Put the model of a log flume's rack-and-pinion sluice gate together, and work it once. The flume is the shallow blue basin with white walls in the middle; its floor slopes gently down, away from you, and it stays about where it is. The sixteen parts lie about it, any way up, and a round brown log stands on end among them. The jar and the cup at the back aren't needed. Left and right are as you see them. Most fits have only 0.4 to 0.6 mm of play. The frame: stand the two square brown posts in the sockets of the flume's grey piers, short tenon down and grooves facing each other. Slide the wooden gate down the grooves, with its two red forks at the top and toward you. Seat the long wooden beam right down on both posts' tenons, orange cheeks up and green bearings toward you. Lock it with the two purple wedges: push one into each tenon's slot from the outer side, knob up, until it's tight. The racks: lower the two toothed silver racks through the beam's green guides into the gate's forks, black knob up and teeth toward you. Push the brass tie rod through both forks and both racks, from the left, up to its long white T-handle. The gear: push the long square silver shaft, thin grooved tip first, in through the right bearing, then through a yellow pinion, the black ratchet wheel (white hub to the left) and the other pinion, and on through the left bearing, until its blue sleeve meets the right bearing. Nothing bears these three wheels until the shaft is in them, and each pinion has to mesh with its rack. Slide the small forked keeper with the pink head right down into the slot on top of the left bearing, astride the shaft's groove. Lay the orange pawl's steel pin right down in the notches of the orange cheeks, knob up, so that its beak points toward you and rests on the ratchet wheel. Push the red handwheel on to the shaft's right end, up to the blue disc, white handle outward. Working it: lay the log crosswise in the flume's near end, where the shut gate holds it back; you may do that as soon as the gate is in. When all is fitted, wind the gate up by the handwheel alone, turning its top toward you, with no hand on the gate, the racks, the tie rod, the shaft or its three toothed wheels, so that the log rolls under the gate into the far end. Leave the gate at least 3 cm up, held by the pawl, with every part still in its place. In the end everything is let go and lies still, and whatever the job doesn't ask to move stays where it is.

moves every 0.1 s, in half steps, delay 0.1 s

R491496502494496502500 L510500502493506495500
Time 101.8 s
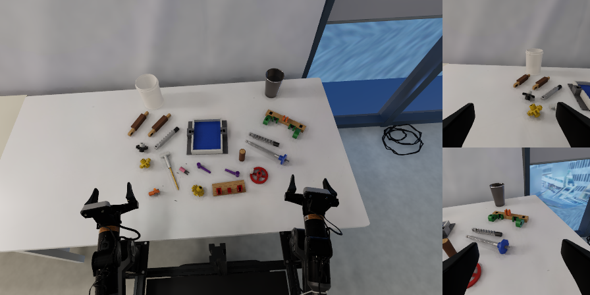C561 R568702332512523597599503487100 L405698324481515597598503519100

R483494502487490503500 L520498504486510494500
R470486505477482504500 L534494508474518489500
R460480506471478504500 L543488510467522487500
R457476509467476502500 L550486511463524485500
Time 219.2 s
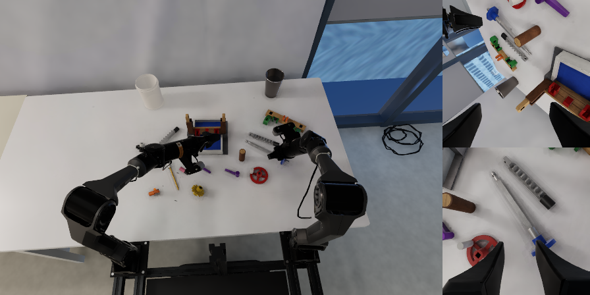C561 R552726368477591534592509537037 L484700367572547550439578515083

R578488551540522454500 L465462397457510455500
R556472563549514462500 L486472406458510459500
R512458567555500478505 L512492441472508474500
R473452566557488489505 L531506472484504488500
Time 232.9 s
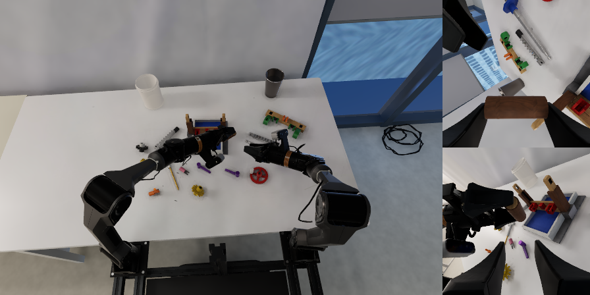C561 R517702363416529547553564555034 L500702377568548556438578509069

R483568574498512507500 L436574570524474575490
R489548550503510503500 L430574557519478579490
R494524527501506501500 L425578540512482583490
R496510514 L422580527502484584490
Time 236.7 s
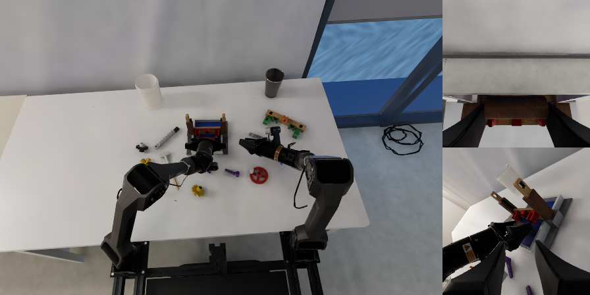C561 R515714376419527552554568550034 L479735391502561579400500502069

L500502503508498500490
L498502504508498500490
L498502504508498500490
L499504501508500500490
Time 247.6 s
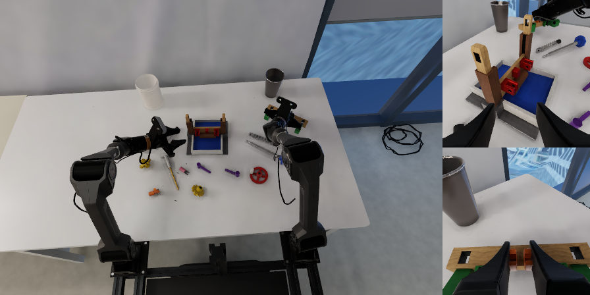C561 R567728420545550574586500448022 L454721386578544544548502413050

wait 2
R494470502503498500490 L490474482505492493500
R487442503503496500490 L481450466508484488500
R445414519512482508490 L464416438517472480500
R406400533522468515490 L454386424526464475500
R370402535527456521490 L456400432525466477500
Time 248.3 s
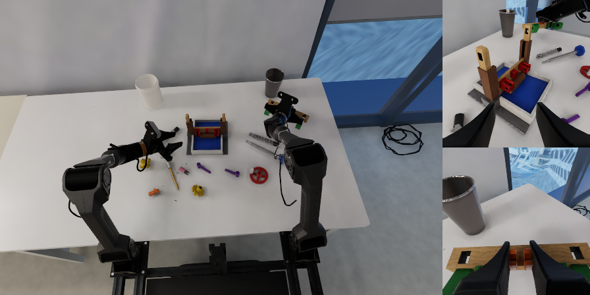C561 R565718422542547578587504451022 L450715379575538554558499419050

R351406531528448523490 L466424450524472484500
R343412516523446523490 L480454475515484492500
R341414505520446522490 L491472490511494498500
R339420488514446522490 L497482497508500500500
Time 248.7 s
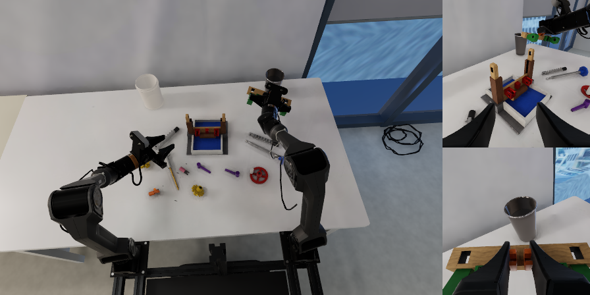C561 R543702426515538591595521476022 L445705371569527567570500428050

R339424475510444520490 L500484500506500500500
R341432457505444517490 L501486499506500500500
R343438441500444516490 L501486499506502500500
R349450423492446509490 L501490499
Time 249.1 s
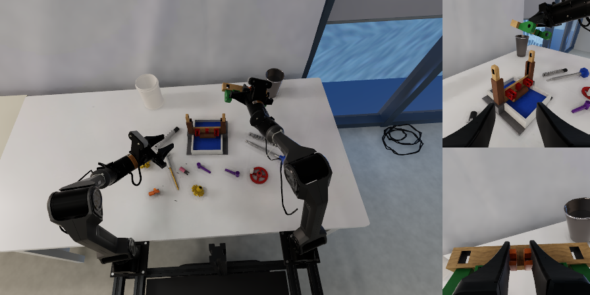C561 R517689422483532593594532506022 L445704371569525568570501429050

R352460412487446506490 L501494499
R364476398478450496490 L500496500
R375490389472454490490
R403512399467472478490
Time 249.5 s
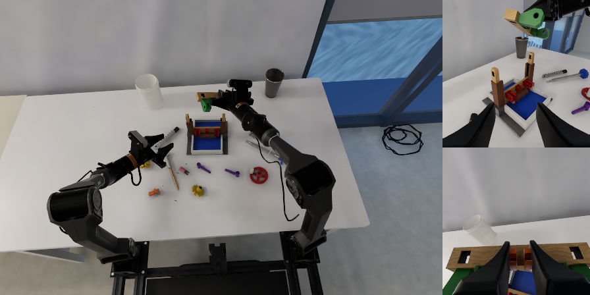C561 R494682408455537581588537531022 L445703371569524568570501428050

R427528415468486467490
R460538455476510457490
R478540485484524455490
R489542526498542456490
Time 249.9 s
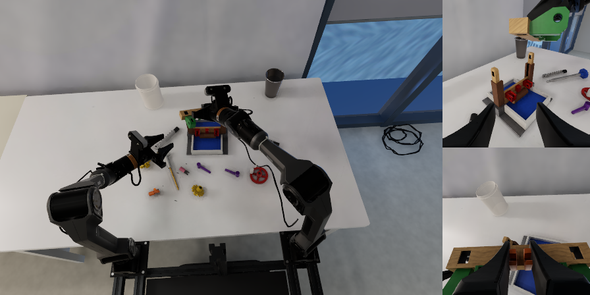C561 R480684394460558571592524532022 L445703371569524568570501428050

R493544549511554458490
R494550553522556467490
R494550548531552478490
R500554530523534487490
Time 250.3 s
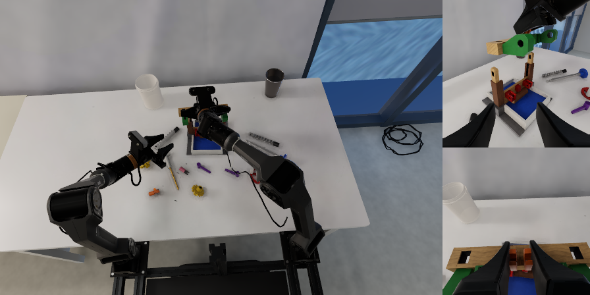C561 R478689401488557581599505510022 L445703371569525568570502428050

R505554517512518492490
R507538507505508493490
R510524505503506495490
R508518503500504494490
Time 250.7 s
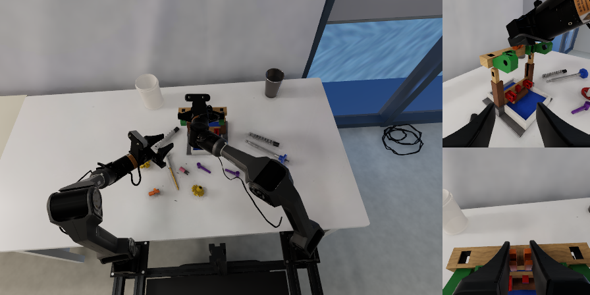C561 R477695403498551586600503501022 L445703371569524568570502428050

R507516502
R507518502500502494490
R507516502
R506516500
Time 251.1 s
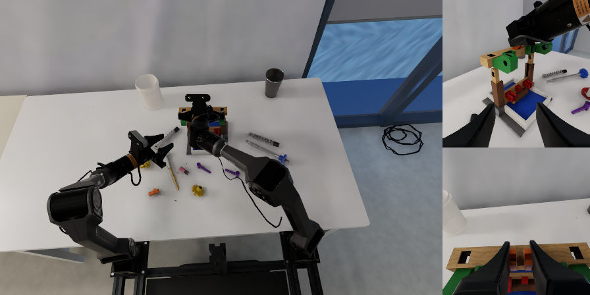C561 R477695403499550587600502500022 L445703371569524568570502428050

R504510502
R503506500
hold
hold
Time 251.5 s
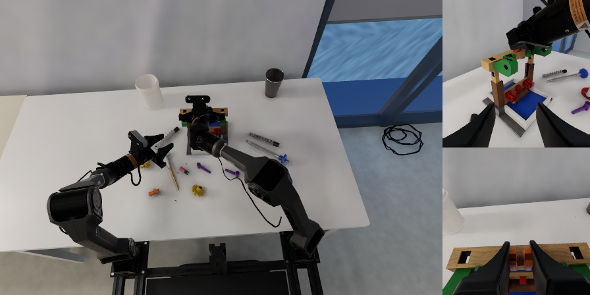C561 R478697403499550587600501500022 L445703371569524568570502428050

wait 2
R503502500
R504504502
R504506502500502500490
R504504502
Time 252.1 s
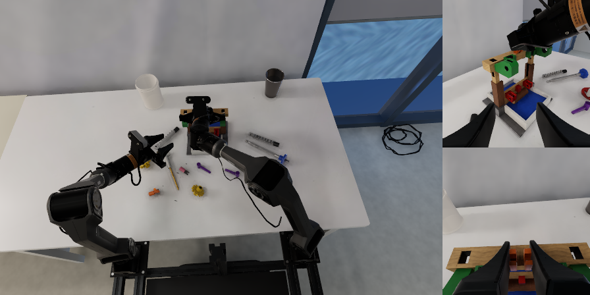C561 R478698403500550586600500500022 L445703371569524568570502428050

R503502503
hold
hold
hold
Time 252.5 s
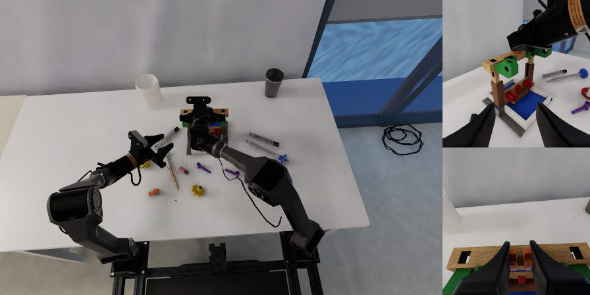C561 R478698403500550587600500499022 L445703371569524568570502428050

hold
hold
hold
R503498503
R503496503
R503498503
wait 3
R500502500
R499506499
R497510500
R497512500
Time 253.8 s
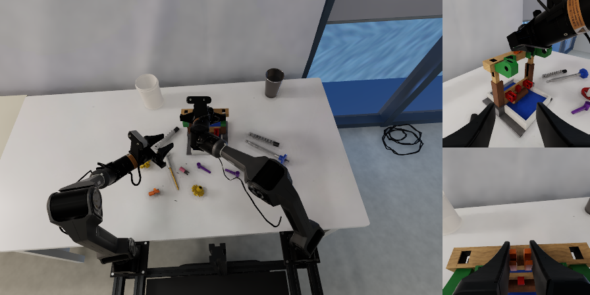C561 R479698404501550587600500499022 L445703371569524568570502428050

R497518497
R497520497
R497518497
R495514497
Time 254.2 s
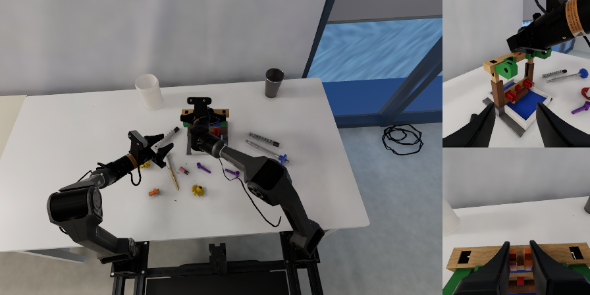C561 R479699404501550587600501498022 L445703371569524568570502428050

R495510497
R496510496
R496510496
R496510496
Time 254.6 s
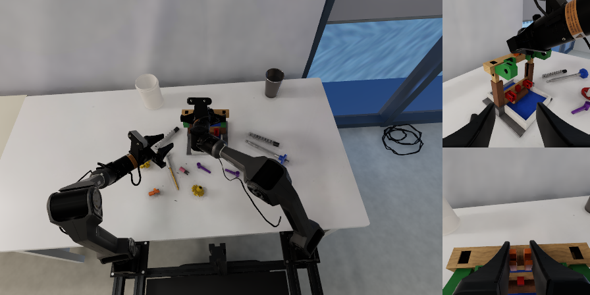C561 R479700404501550587600501498022 L445703371569524568570502428050

R497508497
R496504498
R496500498
hold
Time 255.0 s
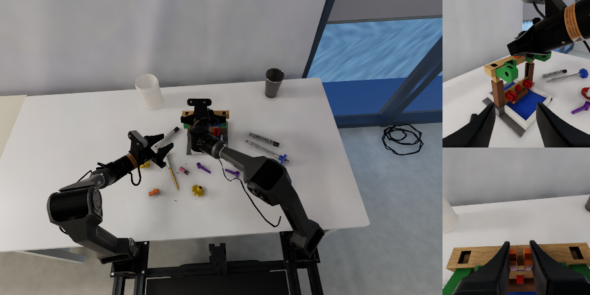C561 R479701404501550586600500499022 L445703371569524568570502428050

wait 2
R500510500
R497520500
R499524499
R499526499
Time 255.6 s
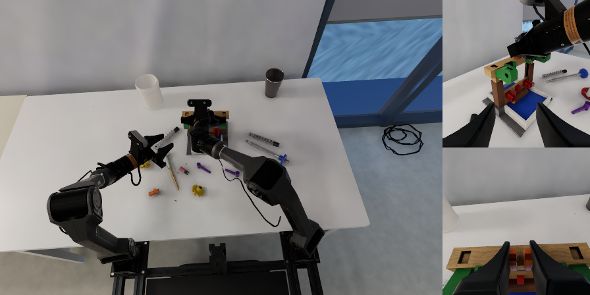C561 R479703404501550587600500499022 L445703371569524568570502428050

R499522499
R500520500
R500514500
R500514500
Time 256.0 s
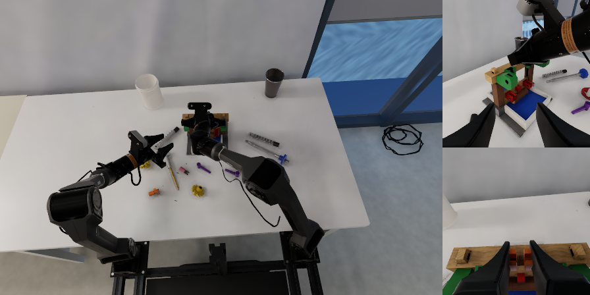C561 R478707404501550587600500499022 L445703371569524568570502428050

R500516500
R500516500
R501512499
R501508499
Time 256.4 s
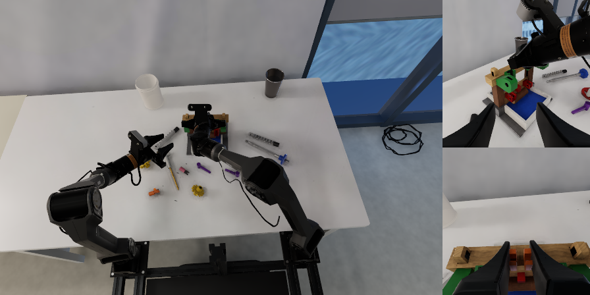C561 R478708404501549587600500499022 L445703371569524568570502428050

R501508499
R501508499
R501508499
R500508497
R501508499
R501508499
R501506499
R501506499
R500506500
R500506500
R501506499
R499506499
R499504499
R500504500
R500504500
R500504500
R500504500
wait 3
R500502500500500500514 L488504519505490509500
R500502500500500500510 L474506540509482519500
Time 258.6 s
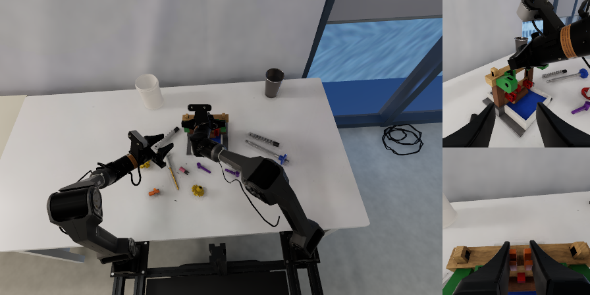C561 R478708404501549587600500499023 L445703371569524568570502428050

R501490483500500500507 L448512568515468535495
R503466468 L428516588517458546495
R502446458 L413524588512452556492
R503434452 L404532582504450558494
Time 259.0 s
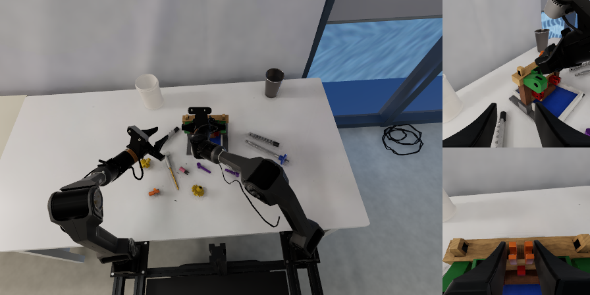C561 R478711401500552586600500500032 L437703381552528580578523441044

R509426444497494497500 L406548562489452560493
R517422434488486492500 L408558547477456561495
R519444440481464488500 L428572518460466557493
R518468452477448486500 L446584497447474552495
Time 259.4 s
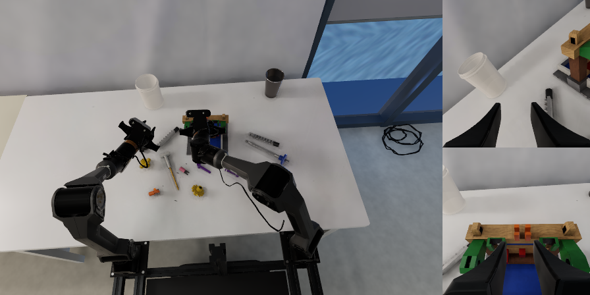C561 R478704391497557582600499505032 L422708392519543588577549460035

R521494460486434494500 L488592465437492540500
R525508465496428504500 L520596445429506528500
R530512455508430515500 L561586427427522514500
R533508447516434521500 L591576416428536503500
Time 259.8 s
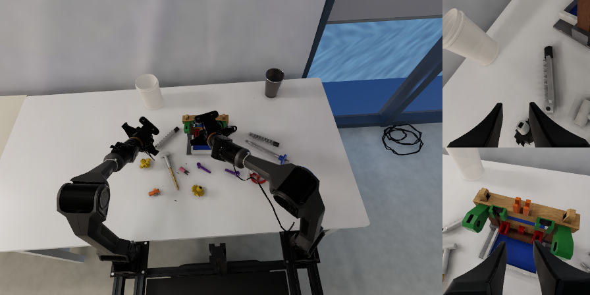C561 R483707383473567569593499537032 L420720388501571571567552447032

R527504444520446522500 L621556411436548488500
R521488463524464518500 L589536434457534488500
R526488466531468520500 L596526433461538484500
R548490487540484518500 L613514429463544477500
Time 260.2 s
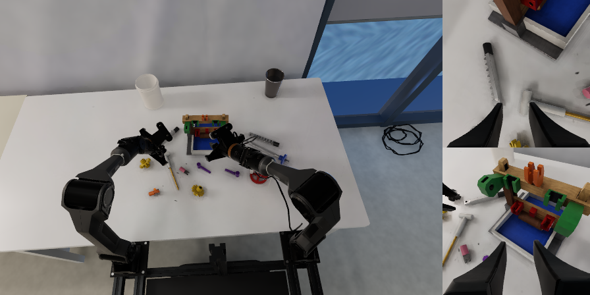C561 R489714373446559561578507562032 L436727376517588543554528420032

R565498501546494515500 L637506416461556468500
R559490515544504507500 L645504419467558465500
R548482521538508501500 L640508426474554464500
R529480517526506499500 L602522449482536476500
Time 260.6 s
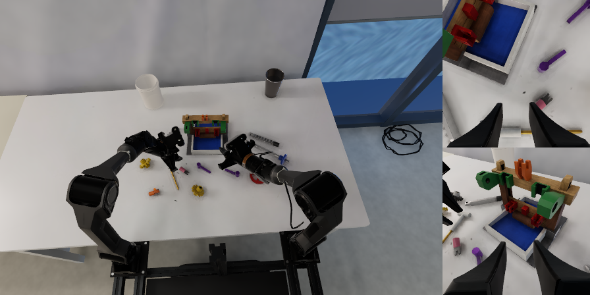C561 R498716372443544569578501563032 L457727366542589520531507405032

R513480512517502498500 L565534471488520487500
R504482507510500499500 L534528484492508494500
R500484506508498500500 L518516490495504497500
R500484506507498499500 L510508491
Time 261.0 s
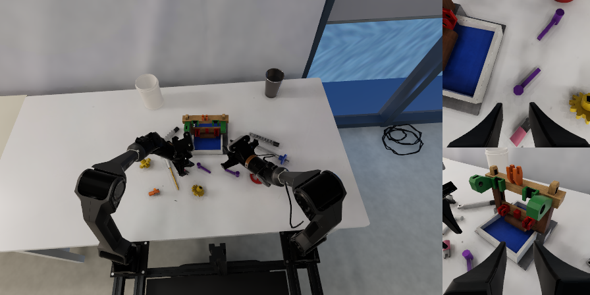C561 R500716373444541572579499562032 L464731363548587514524502403032

R501484504507498499500 L506506492
R500486503507498499500 L506506492
R500488503506498500500 L506506492
R499488501 L506506492
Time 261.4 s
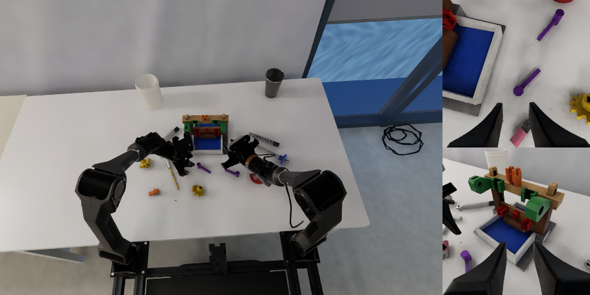C561 R500715374444540573578497562032 L464731363548587514524502403032

R499492501 L505504493
R497494500 L502502496
R497494500
R499496499
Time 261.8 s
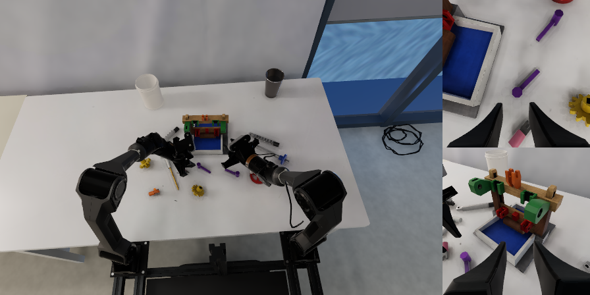C561 R500715374444539573578497562032 L465731363548587513523501403032

hold
hold
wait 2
L510516499
L518530500
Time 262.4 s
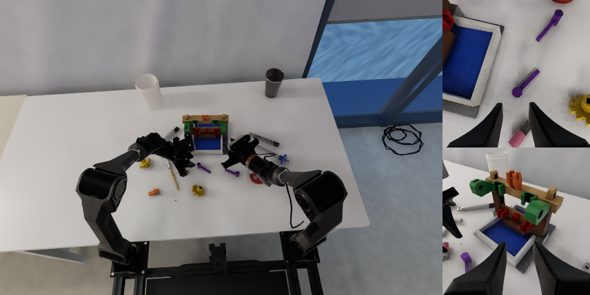C561 R500714374444539573578497562032 L465732363548587513523501403032

L525540504
L526544509
L521538511
L516532509
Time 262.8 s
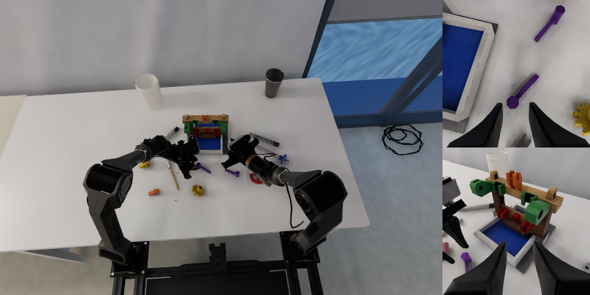C561 R500714374444539573578497562032 L469739362549587510522499403031

L511518509
L505506509
L501500507
L501498507
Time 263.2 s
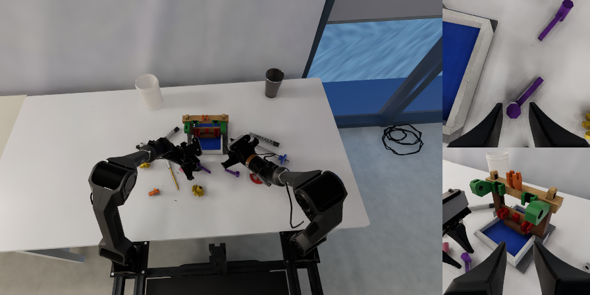C561 R500714374444539573578497562032 L470741363548587511523500403031

L501498507
L501498507
L500498506503500500468
L501498504501500499468
L500498503500500500483
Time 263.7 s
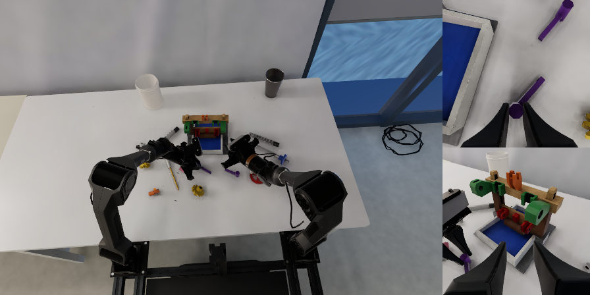C561 R500714374444539573578497562032 L471741363548587511523500403016

L500498503500500500485
L500498503500498500485
L499498501500500500485
L499476501
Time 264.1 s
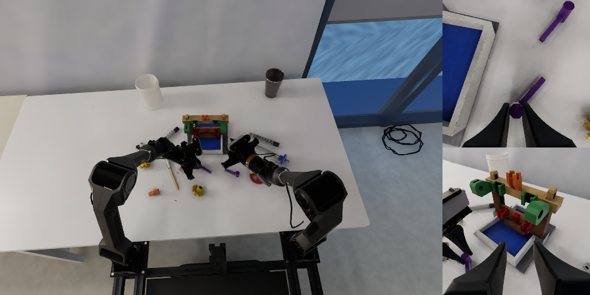C561 R500714374444539573578497562032 L471741363549587512523501403015

L499452499
L499438496
L500432494
L499452493
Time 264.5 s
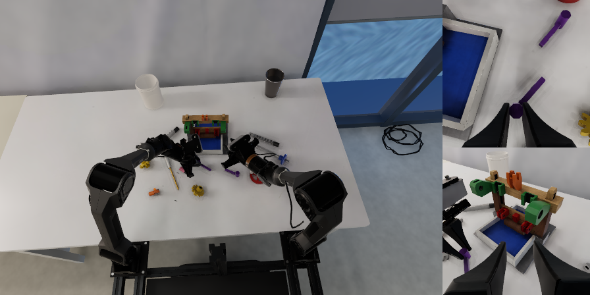C561 R500714374444539573578497562032 L471736364548587512523501403015

L499472493
L499486493
L499490496
L499490496
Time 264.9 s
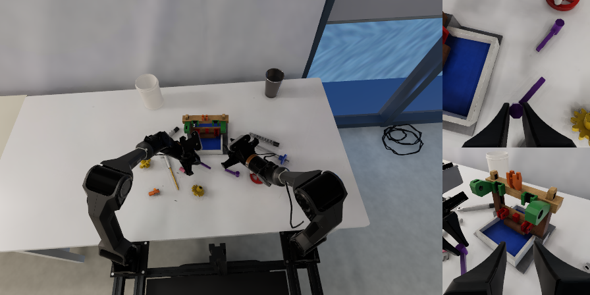C561 R500714374444539573578497562032 L471733364548587512523501403015

L499490496
L499490496
L499494499
hold
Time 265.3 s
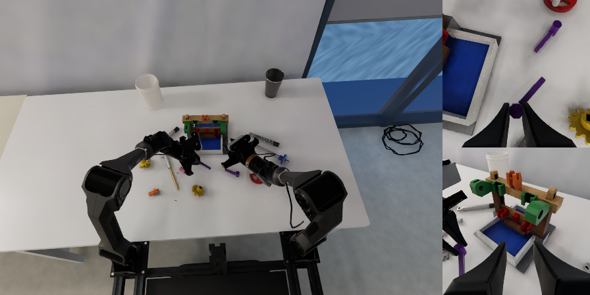C561 R500714374444539573578497562032 L471731363549587511522500403015

hold
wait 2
L500476500
L500452500
L474432491499486501490
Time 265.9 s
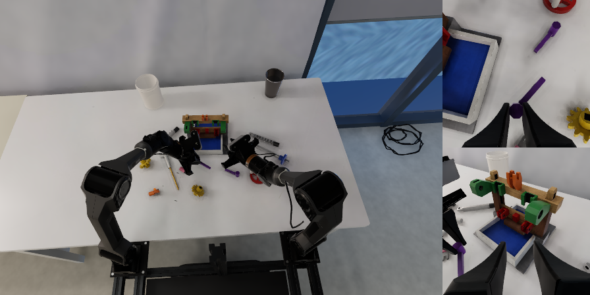C561 R500714374444539573578497562032 L471729363549587511523500403015

L444424485498474504490
L422436478497462505490
L410456471496456504490
L414470475496454504490
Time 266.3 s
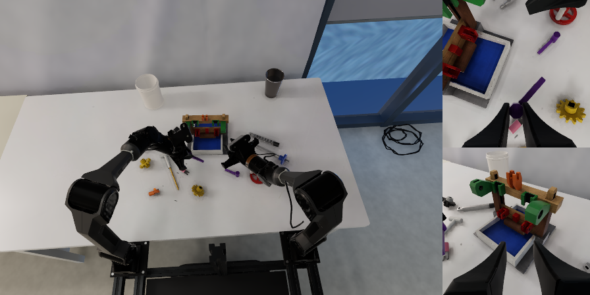C561 R500714374444539573578497562032 L461715362544587521539502408015

L420476483496454504490
L432476507496454504490
L440476526496454501490
L450470555497454500490
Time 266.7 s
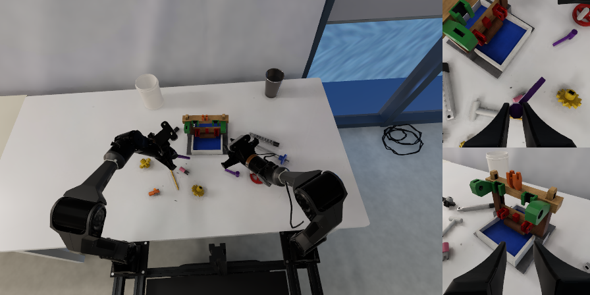C561 R500714374444539573578497562032 L449710361536589529562501421015

L458458580501454499490
L466456603504454499490
L471466614501454499490
L476476620503454497490
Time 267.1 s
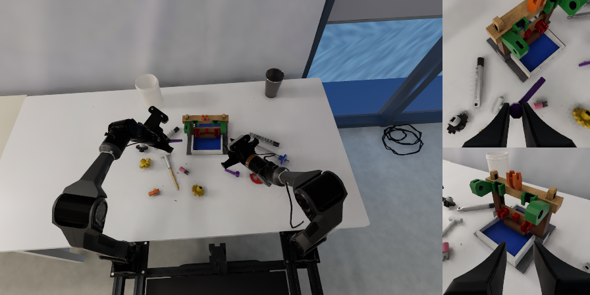C561 R500714374444539573578497562032 L443702374529587539578502437015

L477482622503454497490
L494506604504460496490
L509528586504468496490
L521542551503482497490
